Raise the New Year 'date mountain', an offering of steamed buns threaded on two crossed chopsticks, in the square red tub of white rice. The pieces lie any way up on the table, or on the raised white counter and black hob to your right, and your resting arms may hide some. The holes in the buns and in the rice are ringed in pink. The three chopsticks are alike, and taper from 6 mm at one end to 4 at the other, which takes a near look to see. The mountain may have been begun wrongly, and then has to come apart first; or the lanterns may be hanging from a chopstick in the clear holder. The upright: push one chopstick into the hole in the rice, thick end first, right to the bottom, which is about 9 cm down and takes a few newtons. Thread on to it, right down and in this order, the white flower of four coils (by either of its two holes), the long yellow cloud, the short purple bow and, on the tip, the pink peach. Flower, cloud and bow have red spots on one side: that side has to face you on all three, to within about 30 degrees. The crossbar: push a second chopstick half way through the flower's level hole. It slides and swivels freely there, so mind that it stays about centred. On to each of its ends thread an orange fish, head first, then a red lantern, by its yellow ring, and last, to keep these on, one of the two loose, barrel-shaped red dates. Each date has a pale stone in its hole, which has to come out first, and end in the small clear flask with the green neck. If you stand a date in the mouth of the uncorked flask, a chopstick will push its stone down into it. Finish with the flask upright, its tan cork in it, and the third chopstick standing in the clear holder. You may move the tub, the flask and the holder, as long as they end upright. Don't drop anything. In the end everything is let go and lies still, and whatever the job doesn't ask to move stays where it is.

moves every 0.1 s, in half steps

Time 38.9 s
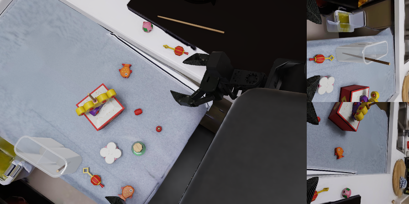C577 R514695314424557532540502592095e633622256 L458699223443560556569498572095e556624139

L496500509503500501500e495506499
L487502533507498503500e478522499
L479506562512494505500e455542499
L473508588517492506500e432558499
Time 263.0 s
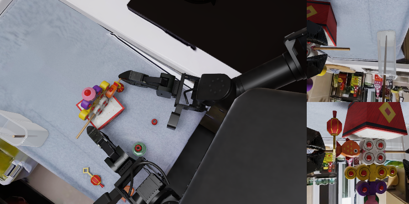C577 R475703318403503525497400501003e600644310 L456701277434536566470407520019e519653158

L491484493485504483500e462498483
L468466501484504481500
L464468498480504475500
L467470484478506476500
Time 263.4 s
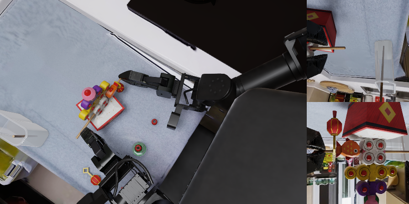C577 R475703318403503525497400501003e600644310 L452699275445557561455418535019e510653156

L474470476478506476500
L491484457475506470500
L501488446474506469500
L519506423471506466500
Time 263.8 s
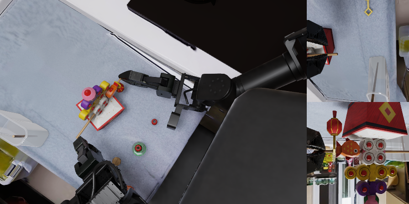C577 R475703318403503525497400501003e600644310 L454698265465579550439440552019e501651153

L535518410467506464500
L548534404467506464500
L552542408471506466500
L561558410473506470500
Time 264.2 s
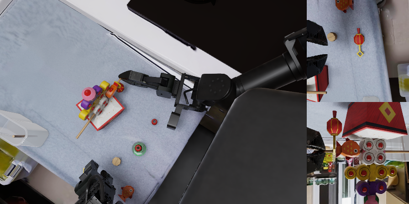C577 R475703318403503525497400501003e600644310 L465706246491595531431472566019e495646147

L561564415474506471500
L559566428477504474500
L548560439482502481500e483482482
L539546456486502485500e476484487
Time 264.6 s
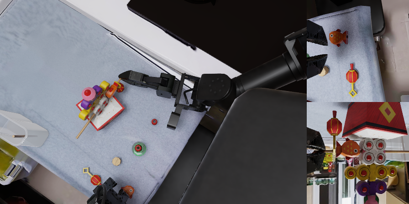C577 R475703318403503525497400501003e600644310 L477718232509598517429494571019e494643142

L525534469489502490500
L515522482494502494500
L511516487
L505508492e486494499
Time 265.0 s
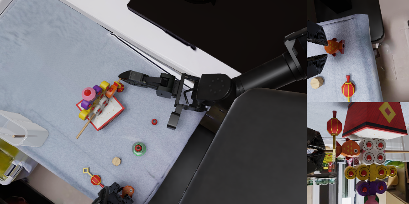C577 R475703318403503525497400501003e600644310 L480722229513598514430499571019e493642141

L504504495e484496500
hold
hold
hold
hold
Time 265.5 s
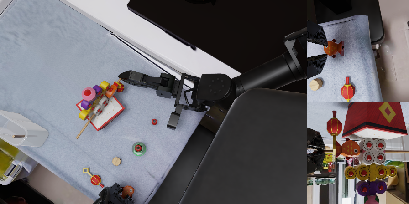C577 R475703318403503525497400501003e600644310 L480722229513598513430499572019e491642141

L500500500499500498540
L500500500499500498540
L499502498498500501540
L500502500498500501524
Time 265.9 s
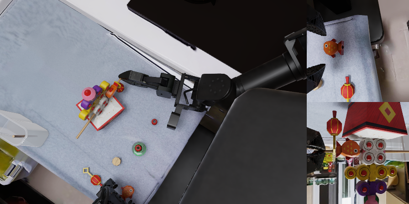C577 R475703318403503525497400501003e600644310 L480722229513598513430500572062e491642141

L502502499500500500512
L500500500500500500505
hold
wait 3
L503510501
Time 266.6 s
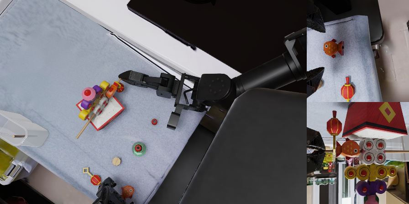C577 R475703318403503525497400501003e600644310 L480723229512598513430500572070e491642142

L504518500
L509534499
L512546500
L513544499e492506514
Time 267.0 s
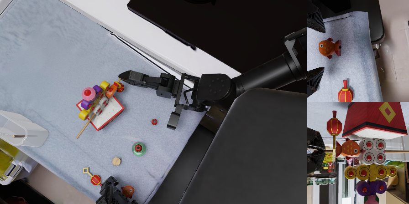C577 R475703318403503525497400501003e600644310 L481729229512598513430499572070e492643143

L510536501e487504513
L500522500
L500514500
L501508502
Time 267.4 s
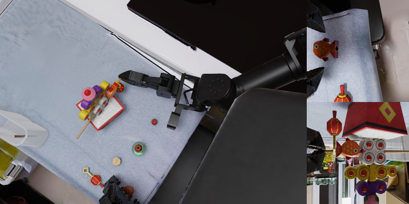C577 R475703318403503525497400501003e600644310 L482734230512598512430500572070e491644144

L501504502
hold
hold
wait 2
L500500500498500501460
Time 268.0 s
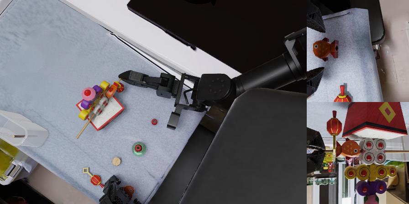C577 R475703318403503525497400501003e600644310 L482734230512598512430500572066e491644144

L500500500498500501460
L502500499500500500460
L501500497500500500460
L500502496500500500465
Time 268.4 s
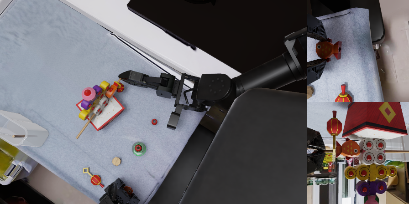C577 R475703318403503525497400501003e600644310 L482734230512599512430500572035e491644145

L500502496500500500465
L500502496497500499465
L500502496
hold
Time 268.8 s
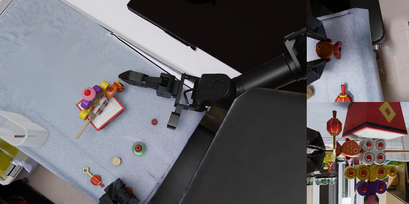C577 R475703318403503525497400501003e600644310 L482734230512599512431500572035e491644145

hold
hold
L501488497
L501474497
L499458503
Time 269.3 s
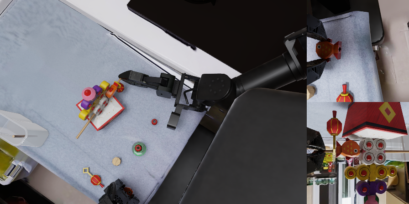C577 R475703318403503525497400501003e600644310 L482730229513599511430501572035e490643144

L498454501
L497464502
L497476502e476488495
L498488501e479490496
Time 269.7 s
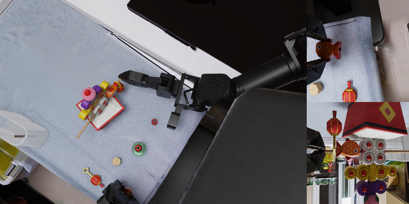C577 R475703318403503525497400501003e600644310 L482725229513599511430501572035e488642143

L497494502
hold
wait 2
L491488508502498503490
L483480515503494505490
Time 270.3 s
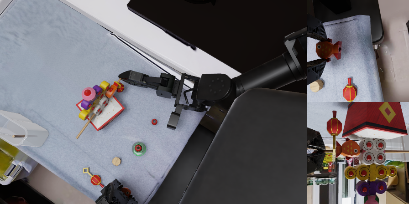C577 R475703318403503525497400501003e600644310 L481723230511599512429499571035e486642144

L464460533506488510490
L445442549509484515490
L428430564510482517490e458508546
L422428568509482515490e442506560
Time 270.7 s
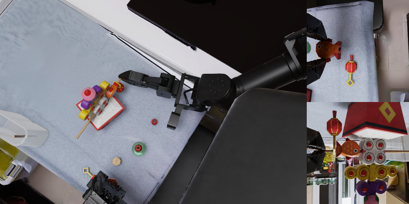C577 R475703318403503525497400501003e600644310 L469712239499599517422489561035e482644150

L410430575508484514490
L408438576508486509490
L410458568505488504490
L414472558502492499490e437480558
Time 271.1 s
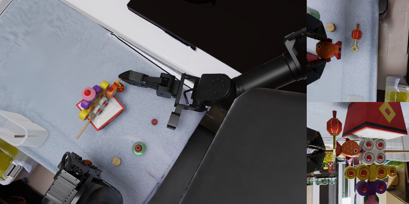C577 R475703318403503525497400501003e600644310 L453702253495598520417484554035e473644164

L425492547499498491490e435470551
L427500541496502489490
L438516530494502485490
L450524525494504482490
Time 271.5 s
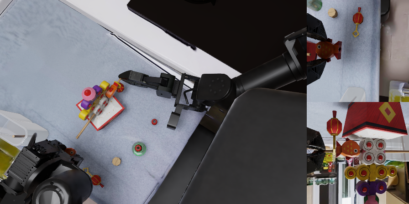C577 R475703318403503525497400501003e600644310 L441705260506598517417496556035e463640173

L473518521495504487490e466474532
L491506524e465472528
L502500520
L506500515
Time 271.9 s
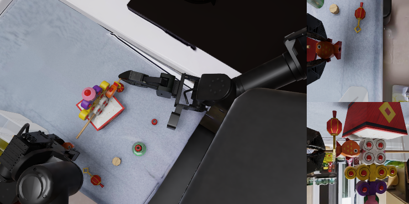C577 R475703318403503525497400501003e600644310 L440706264510598515418500557035e459637178

L505500509
Le489490502
Le488490500
hold
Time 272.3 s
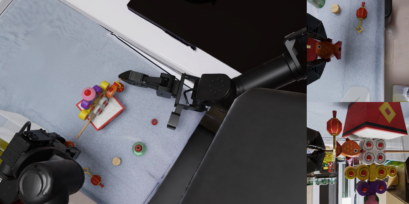C577 R475703318403503525497400501003e600644310 L440706265510598515418500557035e458636179

hold
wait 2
L504500502
L506498506502498499490
L508498509
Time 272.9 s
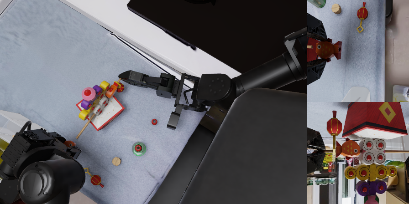C577 R475703318403503525497400501003e600644310 L441706266510598515417500557035e457635179

L508498509500496500490e484482507
L510500508e479478508
L503496505500500500490
L503498505
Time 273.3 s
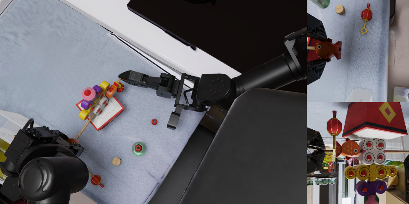C577 R475703318403503525497400501003e600644310 L443706267510598515417500555035e455633180

L503500505
L502500508e488486507
L502500508e486484508
L500496504
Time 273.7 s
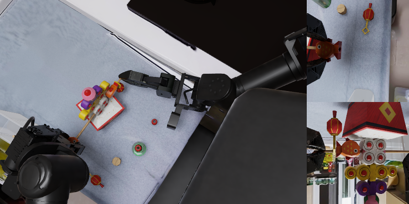C577 R475703318403503525497400501003e600644310 L443706268511598516416500555035e453632181

L503498505
L506500510
L508500514
L506500510
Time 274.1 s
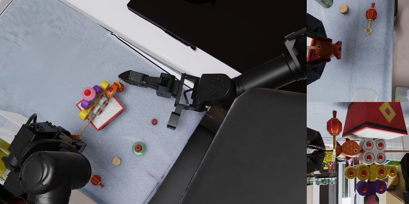C577 R475703318403503525497400501003e600644310 L444706270511598516416500555035e454632183

L506500510
L507500512
L509500511
L508500509
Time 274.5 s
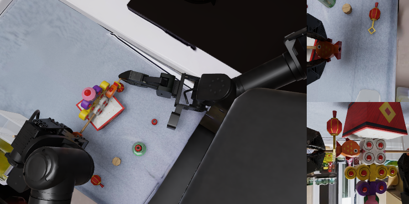C577 R475703318403503525497400501003e600644310 L446706272511598516416500555035e454632185

L509500511
L507500512
L506500510
L506500510
